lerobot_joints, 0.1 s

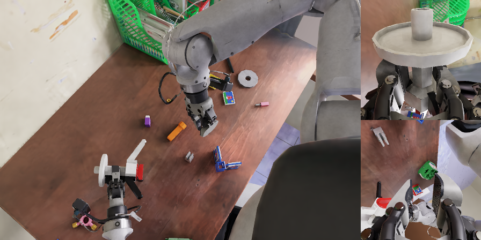R joints 64 -24 -69 -117 -149 36 -71, 239 -248 254, -37 38 -85, -81 31 49, 27. L joints 28 -60 8 -82 -46 -19 7, 461 -60 147, 50 -85 -18, -9 -26 96, 28. Camera 229 -14 903, 12 -34 -93, -94 -34 0
{"right_j1.pos": 64.5, "right_j2.pos": -24.1, "right_j3.pos": -68.8, "right_j4.pos": -117.1, "right_j5.pos": -148.9, "right_j6.pos": 36.3, "right_j7.pos": -71.0, "right_grip.pos": 22, "left_j1.pos": 27.7, "left_j2.pos": -59.8, "left_j3.pos": 8.2, "left_j4.pos": -82.5, "left_j5.pos": -45.9, "left_j6.pos": -18.8, "left_j7.pos": 7.0, "left_grip.pos": 23}

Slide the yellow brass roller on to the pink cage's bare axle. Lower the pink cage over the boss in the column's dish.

{"right_j1.pos": 64.5, "right_j2.pos": -24.1, "right_j3.pos": -68.8, "right_j4.pos": -117.1, "right_j5.pos": -148.9, "right_j6.pos": 36.3, "right_j7.pos": -71.0, "right_grip.pos": 22, "left_j1.pos": 27.9, "left_j2.pos": -61.9, "left_j3.pos": 9.6, "left_j4.pos": -82.8, "left_j5.pos": -37.2, "left_j6.pos": -15.8, "left_j7.pos": 17.0, "left_grip.pos": 0}
